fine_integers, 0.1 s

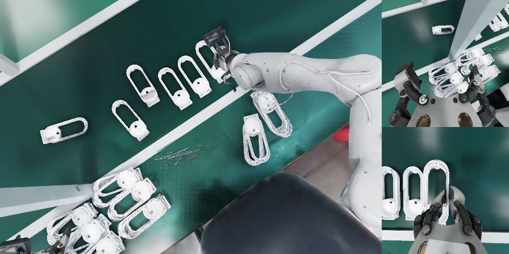R 555 -304 51, 64 0 -77, 0 -100 -1, 6. L 347 442 243, 74 -33 -59, -38 -92 3, 121. Camera 239 29 1196, 13 -9 -99, -56 -83 0
55542,-30449,5103,-29475,21,-10724,566,34729,44196,24294,25880,-4926,12965,12060

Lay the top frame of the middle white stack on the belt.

55436,-30659,4971,-29511,27,-10712,0,34730,44195,24294,25879,-4926,12965,12060
